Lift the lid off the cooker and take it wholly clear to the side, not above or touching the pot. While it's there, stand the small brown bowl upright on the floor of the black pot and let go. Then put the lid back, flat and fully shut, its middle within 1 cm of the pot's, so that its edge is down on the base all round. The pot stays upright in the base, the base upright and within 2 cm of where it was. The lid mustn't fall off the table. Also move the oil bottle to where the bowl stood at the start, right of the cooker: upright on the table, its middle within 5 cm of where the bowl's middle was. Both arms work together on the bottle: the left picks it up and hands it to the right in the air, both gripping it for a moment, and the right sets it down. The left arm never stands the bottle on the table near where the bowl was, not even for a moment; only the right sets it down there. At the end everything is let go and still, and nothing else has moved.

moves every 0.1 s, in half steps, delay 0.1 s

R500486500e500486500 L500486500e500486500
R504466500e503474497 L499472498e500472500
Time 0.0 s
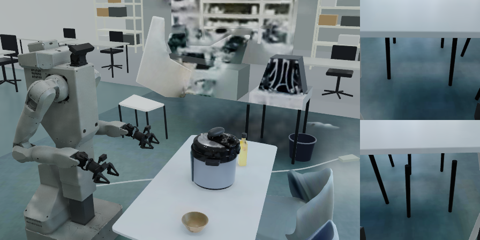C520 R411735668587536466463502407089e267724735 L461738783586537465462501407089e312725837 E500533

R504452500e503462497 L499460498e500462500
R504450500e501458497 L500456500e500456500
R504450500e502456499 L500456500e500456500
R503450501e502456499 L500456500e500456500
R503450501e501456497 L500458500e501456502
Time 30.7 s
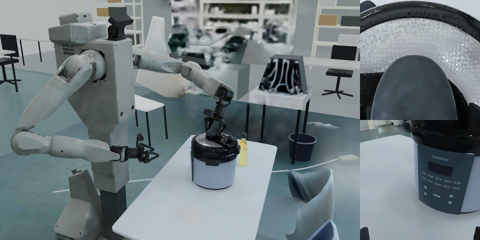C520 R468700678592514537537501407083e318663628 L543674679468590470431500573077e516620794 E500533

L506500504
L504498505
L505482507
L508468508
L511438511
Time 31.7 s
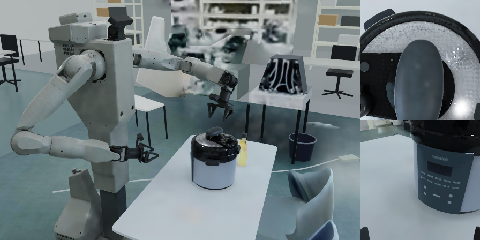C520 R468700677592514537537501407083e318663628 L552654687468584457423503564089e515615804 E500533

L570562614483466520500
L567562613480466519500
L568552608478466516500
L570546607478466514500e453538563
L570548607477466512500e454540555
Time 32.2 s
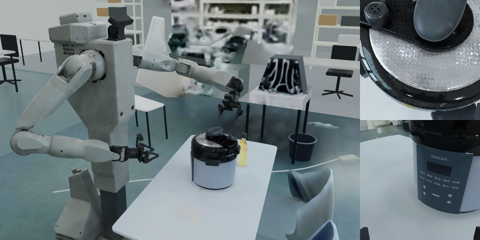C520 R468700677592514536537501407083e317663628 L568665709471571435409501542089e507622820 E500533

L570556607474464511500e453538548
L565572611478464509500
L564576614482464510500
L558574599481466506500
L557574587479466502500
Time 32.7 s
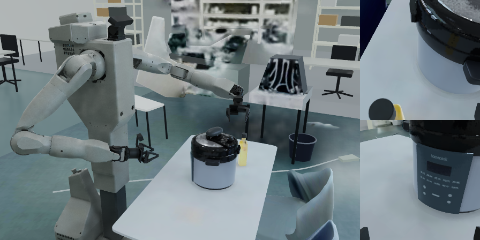C520 R468700677592514536537501407083e317663628 L589678737493551414400501508089e497631830 E500533

L534590559484472503500
L516604537488476503500
L499594507493488503500e484554472
L489576489e492548462
L489554485
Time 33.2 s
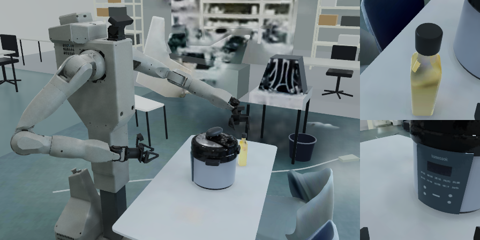C520 R468700678592514537537501407083e318663628 L595699748509542410401501490089e492640829 E500533

L493534488
L498512494
hold
hold
hold
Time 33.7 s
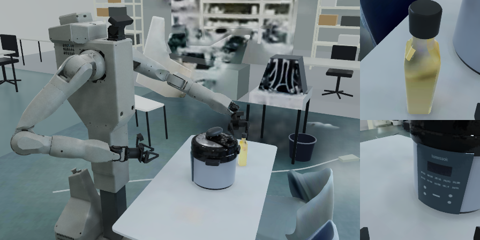C520 R468700678592514537537501407083e318663628 L594703746509542410400500491089e492643825 E500533

hold
L498504486
L500508474
L502516447500504500500
L502522428
L504522416
L504522416
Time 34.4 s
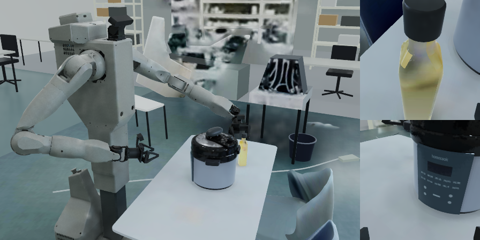C520 R468700678592514537537501407083e318663628 L594708736507542410400500492089e494646818 E500533

L504520431
L503514446
L504508464
L507504475
L505498487500500500460
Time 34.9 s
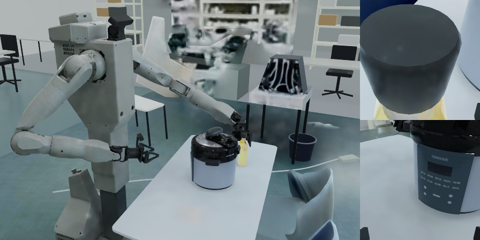C520 R468700678592514537537501407083e318663628 L594713724506542409400499493089e496650809 E500533

L504494494500500500460
L503494497500500500460
L501496497500500500476
L501496497500500500486
L501496497500500500487
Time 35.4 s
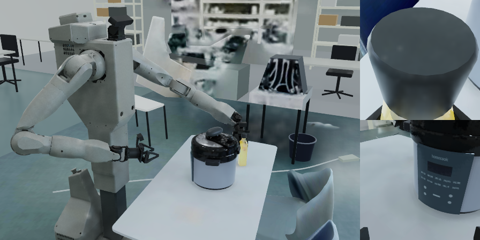C520 R468700678592514537537501407083e318663628 L595713724506542409400500493045e496650808 E500533

L501498497500500500486
hold
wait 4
L499480498
L500464500
L490442507
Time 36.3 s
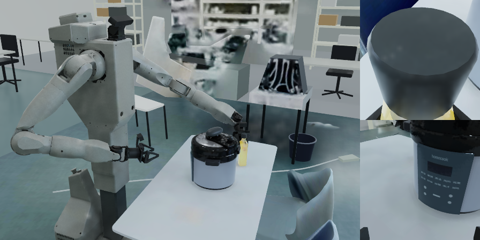C520 R468700678592514537537501407083e318663628 L594713723506543410400499493045e496649809 E500533

L486422519
L470424541495494498490
L472448542497494497490
L449464550497494499490
L458480540
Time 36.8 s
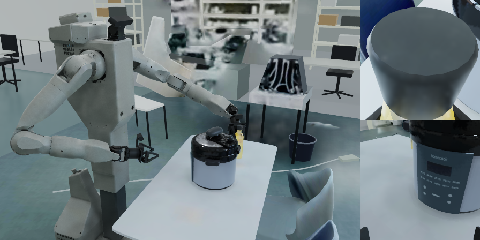C520 R468700677592514536537501407083e318663628 L587701726508543410400500491045e492645824 E500533

L436466534496498500490
L455468532
L440460543497496499490e452472577
L457466538497494499490e459476561
L426466536497494499490e448460576
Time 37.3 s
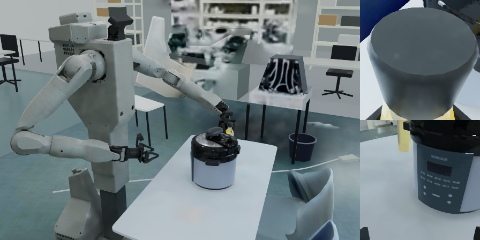C520 R468700677592514536537501407083e318663628 L574698733510543410401499488045e483640840 E500533

L436480527
L423476528498498501490
L454474524
L422464516497498499490
L450470510498496496490
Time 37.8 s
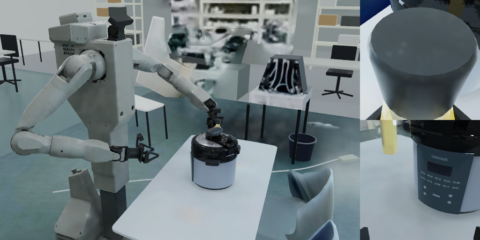C520 R468700678592514537537501407083e318663628 L556696738514544411401498484045e473632854 E500533

L419470508497496497490
L400472499497492497490
L364468486496496500490
L362478472499496503490
L372478459498494501490
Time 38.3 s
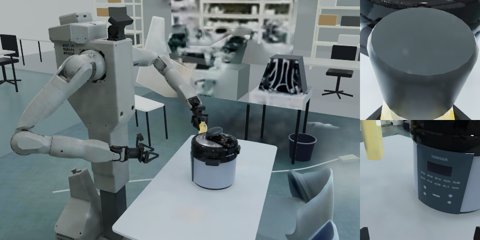C520 R468700678592514537537501407083e318663628 L532692737520544412403499477045e466620864 E500533

L385470438496494500490
L386468426496496500490
L395474412496494500490e481562486
L402474396496494500490e479596470
L421478390494492500490e479614457
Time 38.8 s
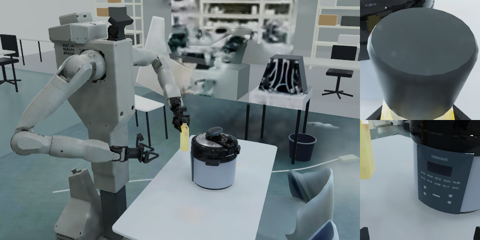C520 R468700678592514537537501407083e318663628 L506689721529545415405501469045e462625864 E500533

L435482408493498503490e487594458
L453474409491498499490e488590451
L474474428494496496490
L478476427493496499490
L485474439493498499490
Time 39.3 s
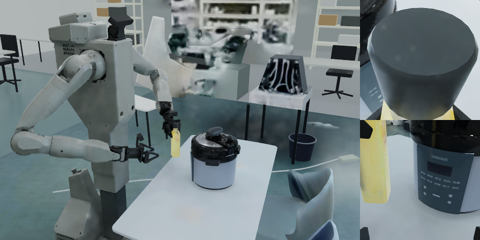C520 R468700678592514537537501407083e318663628 L494690704530546416406499466045e459645855 E500533

L488472431492496497490
L494476444494496496490
L491476437495498498490
L486474432495498498490
L495474441493496499490e491550447
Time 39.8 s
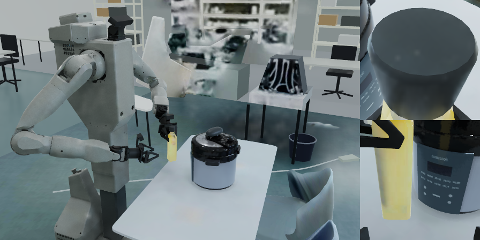C520 R468700678592514537537501407083e318663628 L490690689533546418407500463045e457659843 E500533

L496472454493498499490e488536462
L500480478495500498490
L500486494
L504486498
L504484498
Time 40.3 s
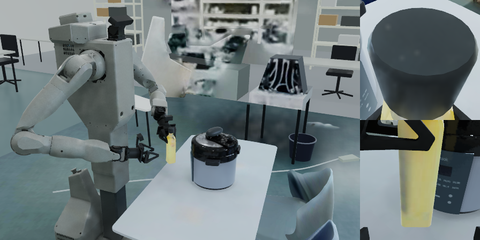C520 R468700678592514537537501407083e318663628 L489688683533545417407499462045e456665836 E500533

L504484498
L502482499
L502486499
L500490500
L500494500
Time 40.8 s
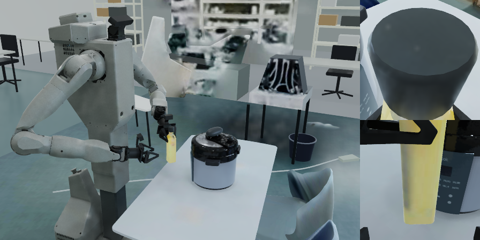C520 R468700678592514537537501407083e318663628 L489687683533543416407499462045e456665836 E500533

L500496500
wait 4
R513498505
R524498510
R549496518
R566500527
R574498527
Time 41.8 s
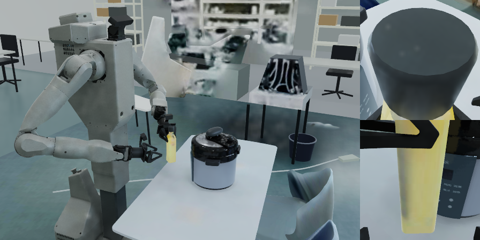C520 R474701680592515536537500407083e322667630 L489686683533543416407499462045e456665836 E500533

R574496525
R561498522
R550500520
R534500514
R523500512
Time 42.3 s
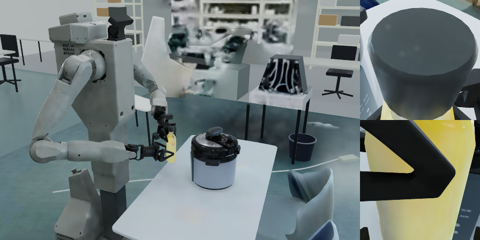C520 R490702685592514536536500407083e335678637 L489686683533543416407499462045e456665836 E500533

R509500507500498500460
R504500505500498500460
R499500503500500500461
R500500500500500500482
R501500497500502500486
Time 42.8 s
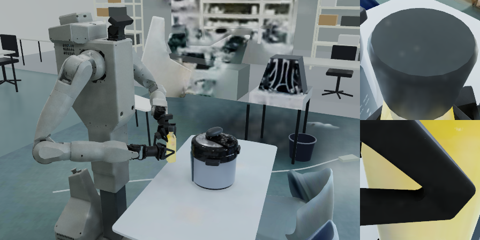C520 R491702687592514538538500407045e337679638 L489686683533543416407499463045e456665836 E500533

R502500499500502500486
R501500497500502500486
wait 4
L500498500500500500519
L500498500500500500519
R500496500 L500500500500500500514
R500476511502496495490 L499512503
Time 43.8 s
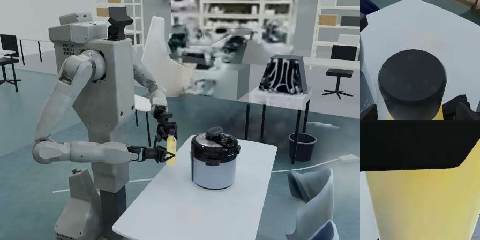C520 R490707685592518535535501407045e337679638 L489684683533541415407499463061e456665837 E500533

R502470510502496495490 L502510504
R502480506 L499504503
R503492501
L493494514
L488486529
